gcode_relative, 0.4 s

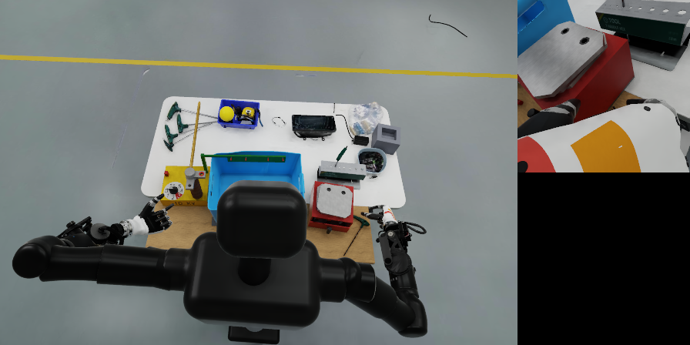R 351 -431 124, 60 62 -51, 55 -78 -29, 50, tips -41 119 187, -42 186 202, -47 126 145, -65 132 133, -87 137 128. L 277 319 272, 85 -50 15, 11 -10 -99, 89, tips 33 80 193, 34 197 203, 41 119 149, 61 124 139, 84 127 136. Camera -169 -10 1284, 50 2 -87, 6 -100 2

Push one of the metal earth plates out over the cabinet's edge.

T1 G91 G1 X7.9 Y27.5 Z27.0 A13.5 B3.9 C-6.9 S69.6
T1 M100 (thumb) -0.1 -4.0 0.8
T1 M100 (index) 1.3 4.6 -0.9
T2 G91 G1 X0.0 Y0.0 Z0.0 A0.0 B0.0 C0.0 S94.2
